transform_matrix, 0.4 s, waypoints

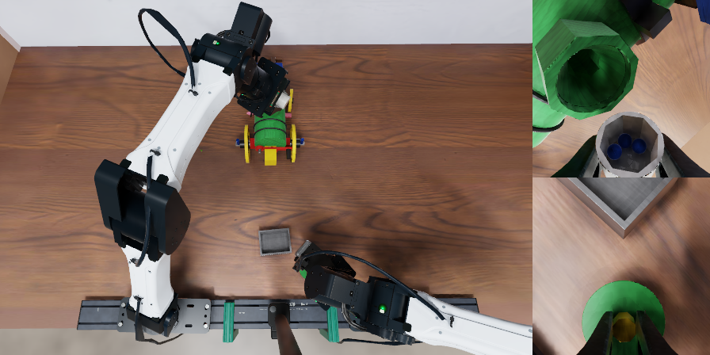R 96 -75 45, 34 35 -87, 73 -69 0, 11. L 444 -2 211, 24 -48 -84, 70 -51 49, 31. Camera 56 27 794, 34 0 -94, 0 -100 0
right matrix: 0.597 0.727 0.339 0.096 0.635 -0.687 0.354 -0.075 0.490 0.004 -0.872 0.045; gripper: 0.011
left matrix: 0.668 0.704 0.243 0.444 0.713 -0.511 -0.480 -0.002 -0.214 0.493 -0.843 0.211; gripper: 0.031

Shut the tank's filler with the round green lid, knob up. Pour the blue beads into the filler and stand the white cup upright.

right matrix: 0.597 0.726 0.341 0.096 0.628 -0.688 0.365 -0.075 0.500 -0.004 -0.866 0.045; gripper: 0.000
left matrix: 0.636 0.755 0.157 0.447 0.664 -0.433 -0.609 0.003 -0.392 0.491 -0.778 0.209; gripper: 0.016
